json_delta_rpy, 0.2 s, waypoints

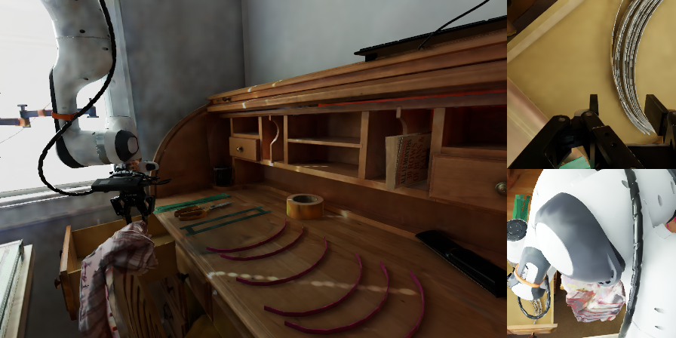R 358 288 -11, 3 2 -100, -76 65 -1, 51. Camera 195 -562 316, 60 77 -20, 79 -62 -4

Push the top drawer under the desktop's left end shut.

{"arm": {"position": {"x": -11.8, "y": -11.5, "z": 10.1}, "rotation": {"roll": -0.8, "pitch": 1.3, "yaw": 0.5}, "grip": 0.56}}
